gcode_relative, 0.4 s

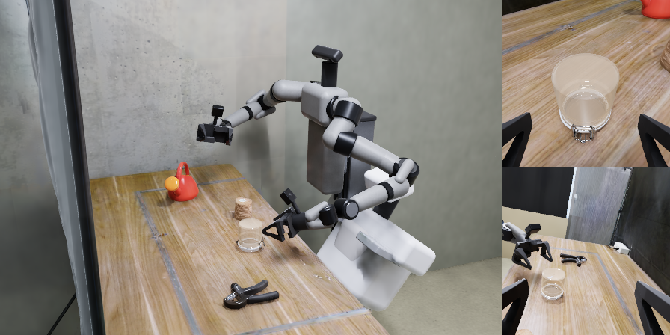R 405 -74 291, 17 98 6, 97 -18 19, 89. L 346 310 97, 65 -68 -34, -73 -69 -2, 88. Camera 942 1686 845, -34 -88 -34, -93 36 0

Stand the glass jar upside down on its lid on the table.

M2
